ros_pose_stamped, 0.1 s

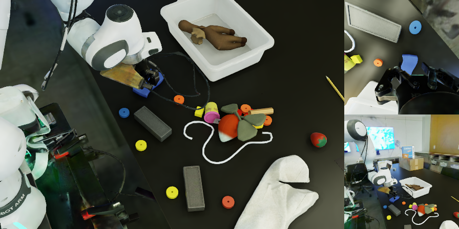R 462 315 44, 14 10 -98, -60 80 0, 73. Camera 160 -499 1048, 27 52 -81, 89 -46 0
pose: {position: {x: 0.4622, y: 0.3147, z: 0.0445}, orientation: {x: -0.314, y: 0.945, z: 0.026, w: 0.084}}
gripper: {position: 0.0729}

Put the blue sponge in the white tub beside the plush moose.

pose: {position: {x: 0.4601, y: 0.3142, z: 0.0458}, orientation: {x: -0.317, y: 0.944, z: 0.026, w: 0.083}}
gripper: {position: 0.0735}
